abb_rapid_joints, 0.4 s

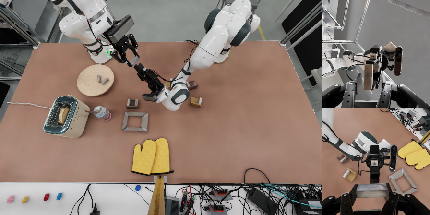R joints 51 -21 -7 -129 7 138 -19, 393 -113 427, 26 42 -87, 86 -51 1, 62. L joints -38 52 -3 -87 -126 62 43, 410 -94 406, -34 -58 74, 38 63 67, 44. Camera 828 28 931, -35 -1 -94, 0 100 -1
T_ROB_R: MoveAbsJ [50.8,-20.9,-6.9,-129.3,7.0,137.7,-18.9], vmax, fine, tool0;
T_ROB_R: g_MoveTo 62.2;
T_ROB_L: MoveAbsJ [-37.6,51.9,-3.2,-87.0,-126.2,61.9,42.8], vmax, fine, tool0;
T_ROB_L: g_MoveTo 43.8;

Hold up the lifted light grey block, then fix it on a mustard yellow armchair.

T_ROB_R: MoveAbsJ [50.7,-17.0,-6.6,-128.0,7.6,141.0,-17.7], vmax, fine, tool0;
T_ROB_R: g_MoveTo 21.9;
T_ROB_L: g_MoveTo 44.4;
